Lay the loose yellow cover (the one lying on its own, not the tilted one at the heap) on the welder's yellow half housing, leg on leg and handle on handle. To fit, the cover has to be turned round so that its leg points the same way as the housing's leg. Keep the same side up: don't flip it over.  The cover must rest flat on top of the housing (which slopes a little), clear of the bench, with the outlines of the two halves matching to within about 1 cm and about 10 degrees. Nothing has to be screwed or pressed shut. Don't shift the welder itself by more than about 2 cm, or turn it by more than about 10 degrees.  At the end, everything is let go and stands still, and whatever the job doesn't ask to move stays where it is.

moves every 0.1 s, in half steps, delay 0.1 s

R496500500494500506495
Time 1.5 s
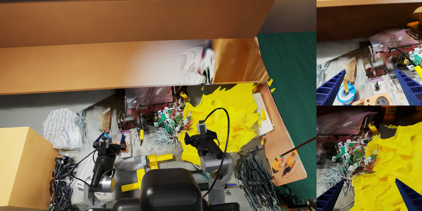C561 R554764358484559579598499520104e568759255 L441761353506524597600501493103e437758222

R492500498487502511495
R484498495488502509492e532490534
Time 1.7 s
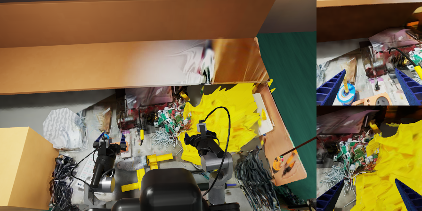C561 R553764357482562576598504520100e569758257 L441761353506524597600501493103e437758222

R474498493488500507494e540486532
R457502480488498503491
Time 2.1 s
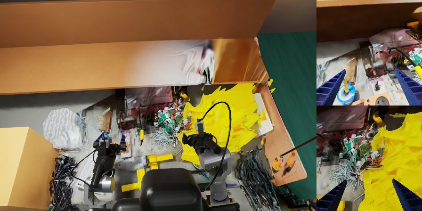C561 R545765353481569570598510517089e571757262 L441761353506524597600501493103e437758222

R403510433490498500494e500500500
R389522402492496496491
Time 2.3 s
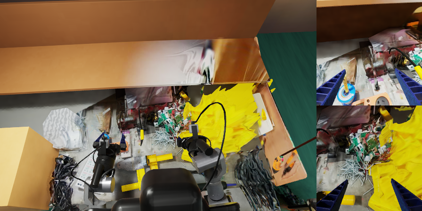C561 R536766347482571568598510516084e569757261 L441761353506524597600501493103e437758222

R372532382494496496494
R414522420496494498492e471508471 Le500500500
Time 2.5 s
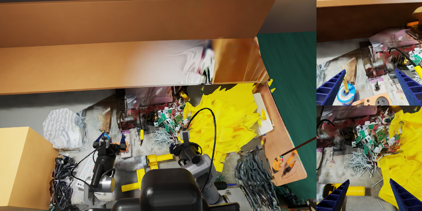C561 R524769336484573567598509515079e566758258 L441761353506524597600501493103e437758222

R465508470496494500494e487502487 Le500500500
R443524437498500498500
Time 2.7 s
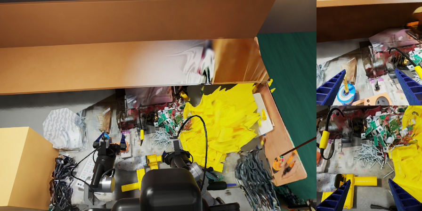C561 R520770332482574565598509518074e563759255 L441761353506524597600501493103e437758222

R443522437
R462514462496492500500
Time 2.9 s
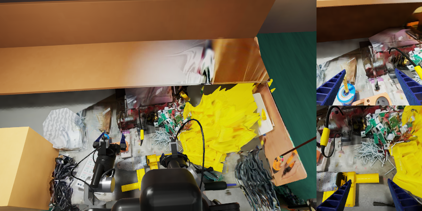C561 R513773324482574565598508518073e561760252 L441761353506524597600501493103e437758222

hold
hold
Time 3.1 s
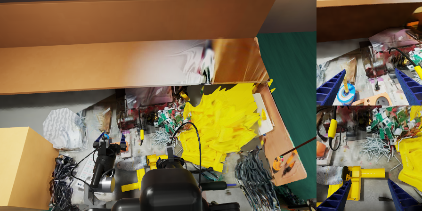C561 R513773324482574564598508517073e561760251 L441761353506524597600501493103e437758223

hold
R516498509 L502502498478496493494
R531496518 L504502494459492484494
R553490529 L508484492457492486491e465508606
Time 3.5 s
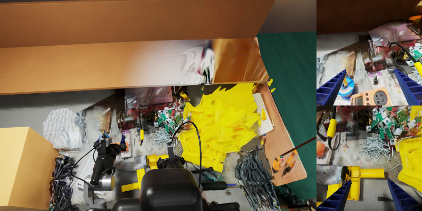C561 R516773326482575564598508518073e562760252 L442763352506540592600494496098e437759230

R560488533e564490533 L511490489452492490494e442494625
R572488540e578484536 L519494479452494494491
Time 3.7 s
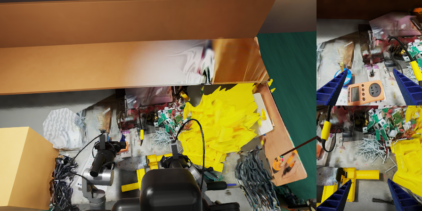C561 R521772328482575563598509518073e568759254 L442763350505556582599490502093e433759242

R578486544 L530498469452496494494
R580484546 L536510452454496496491e443460599
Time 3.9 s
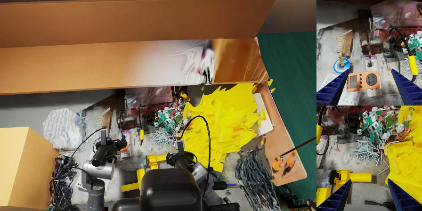C561 R529771332482575564598508519073e574757257 L445764346505571571599487505088e429757254

R580486544e565478515 L541520440456494498494e350408585
R576490542e567474513 L544538422458498504491
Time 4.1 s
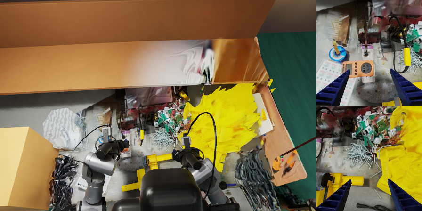C561 R536770336481575564598509518073e580755258 L450765341506580560598485510082e419749263

R570488540 L549554404456498506494e388384571
R557490531 L555564397462498508491e451422558
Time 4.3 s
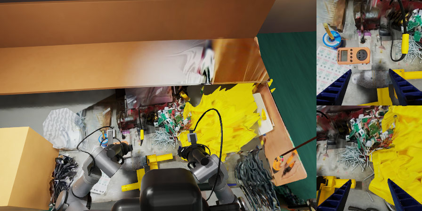C561 R543769340482575564598508518073e585753259 L456770331505589546598488514077e407739270

R547492526 L559566401472498509494
R527496515e540478506 L563568407478502507492
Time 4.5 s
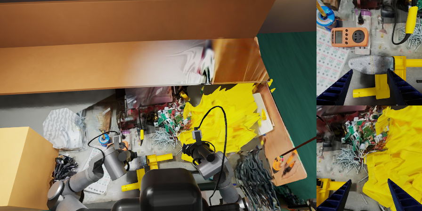C561 R548768343482575564598508518073e589751259 L462777321501593536598492517071e406734275

R512498507e538478506 L562570417480502505494
L555566437486500505500e539508530
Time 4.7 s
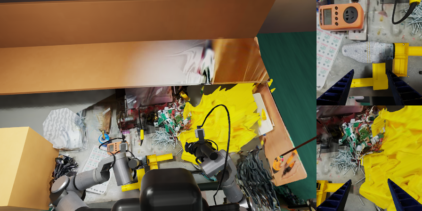C561 R550768344483575564598508517073e592750260 L468784312500596529598494518066e409734278

L544562454490500507500e541510528
L533550474494502508500
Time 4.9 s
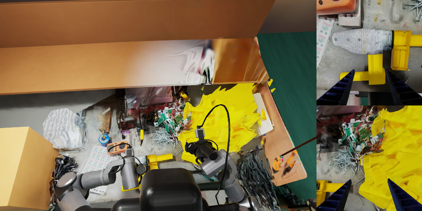C561 R550768344483575564598508517073e593749260 L473791307498597526598498518066e413736280

Re526482505 L529542485496500506500
Re526482503 L514522495e517496517
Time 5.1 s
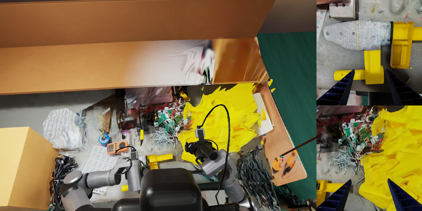C561 R549768344482574564598509517073e594748260 L476795305496597524598500518066e416737282

L504508498e503488516
L496500504
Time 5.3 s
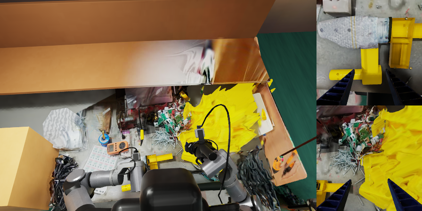C561 R549768344482574564598508518073e595747261 L477796305495597524598500518066e417737283

hold
hold
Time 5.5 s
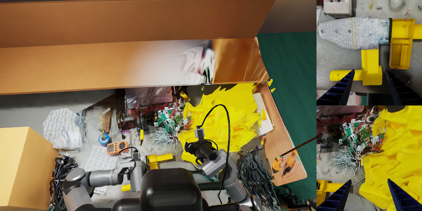C561 R549768344483574564598508518073e595747261 L477796305495597524598500518066e417736283

hold
hold
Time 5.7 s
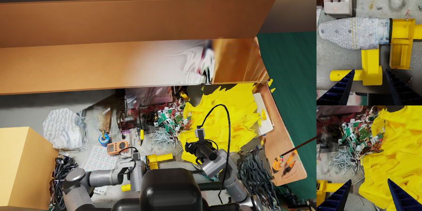C561 R550768344483574564598508517073e596747261 L477796305495597524598500518066e417736283

hold
hold
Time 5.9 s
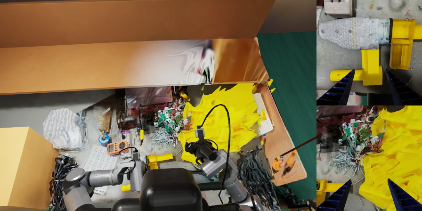C561 R549768344483574564598508517073e596747261 L477796305495597524598500518066e417736283

L498510500504500502500
L494520502510500502500
L496532500510502502500e492490504
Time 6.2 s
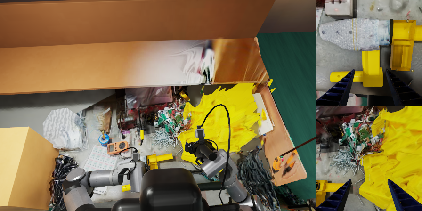C561 R549768344483574564598508518073e596747261 L476798306494596528598501518066e416736283

L498540498510502502500e496488508
L498542502508502502500
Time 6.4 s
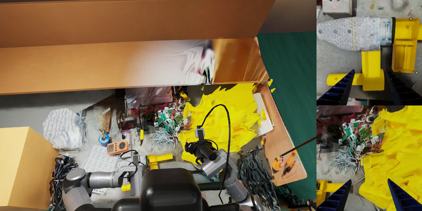C561 R549768344482574564598508518073e596747261 L476802306494595531598500518066e416736283

L498544496
L500536498500500500494
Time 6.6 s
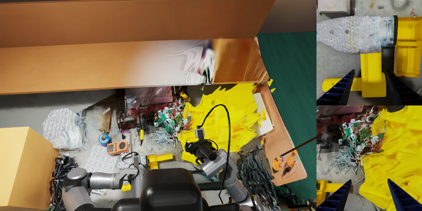C561 R549768344482574564598508518073e596747261 L476806306494594532598500518066e416736282

L504528500498500500494e508498508
L506516500498500500467e509492514
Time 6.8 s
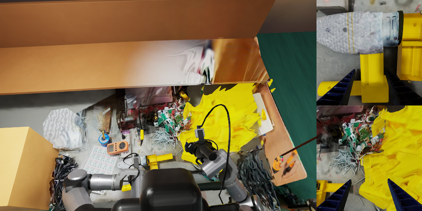C561 R549768344482574564598508518073e596747261 L476809305494595531598500518061e416736283

L504506502502500502469
L504504500500500500482
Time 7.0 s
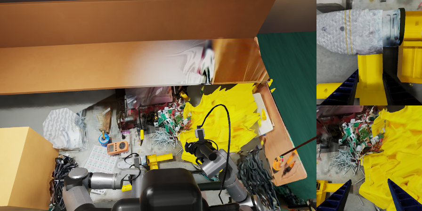C561 R549768344482574564598508518073e596747261 L477810306493594532598501518045e416736283

L504502498500500500486
L502502498500500500486
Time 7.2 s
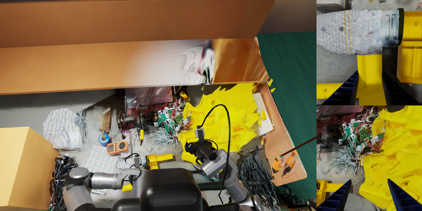C561 R549768344482574564598508518073e596747261 L477810306493594532598501518045e417736284

L502502498500500500486
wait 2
L503502488
L505500478
L507496470
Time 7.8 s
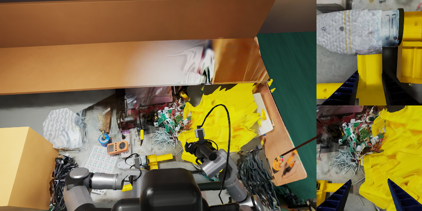C561 R549768344482574564598508518073e596747261 L477810305493594533598501518045e417736283

L508490468
L507470478e505484520
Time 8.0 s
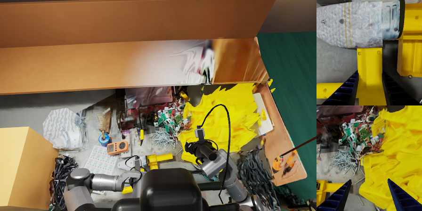C561 R549768344482574564598508518073e596747261 L477809301493594532598501518045e418736284

L505454488e504472532
L506442504502484500490
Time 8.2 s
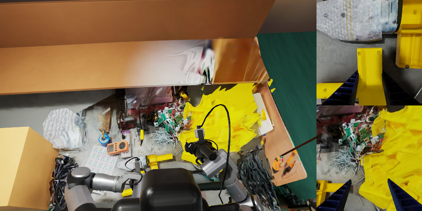C561 R549768344482574564598508518073e596747261 L478805300493595531598501518045e419735286

L508438508500464500490
L517448513500450500490
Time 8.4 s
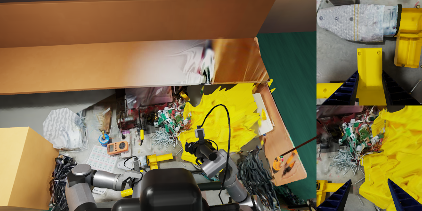C561 R549768344482574564598508518073e596747261 L478799300488595530595502532045e422733290

L517462517502440500490e560432575
L515478525504434504490
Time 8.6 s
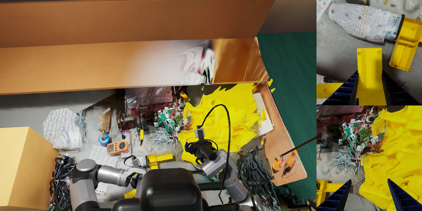C561 R549768344482574564598508518073e596747261 L480795301482595526585502553045e428728295

L515490523502428504490
L517496521500420502490
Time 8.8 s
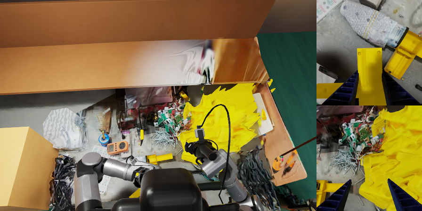C561 R549768344482574564598508518073e596747261 L481794302474595520568503574045e433725299

L517496523500414502490
L519498521498410502490e537486514
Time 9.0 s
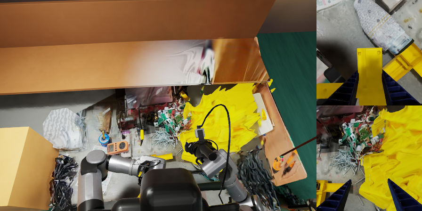C561 R549768344482574564598508518073e596747261 L483794304469595510541504591045e438723301

L519498521498408502490
L521498523498406500490
